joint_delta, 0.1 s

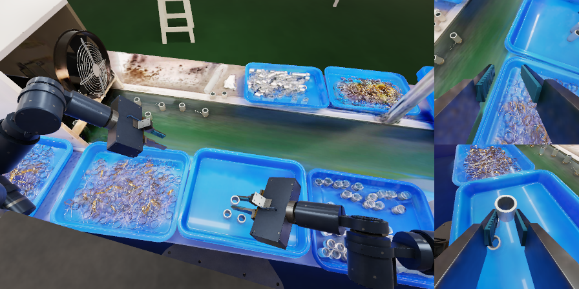R joints 142 -69 -8 116 27 -41 -150, 336 1 85, 13 76 -64, 98 -18 -1, 24. L joints -99 -61 118 -134 -46 86 12, 457 275 127, 26 -56 -79, -90 -44 1, 38. Torso joints 546. Base. Head 14 57. Camera 152 21 676, 52 12 -85, 24 -97 1

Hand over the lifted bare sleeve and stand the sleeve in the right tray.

R485602477566463536498494 L538483489481627505383501 B500500500 E499499
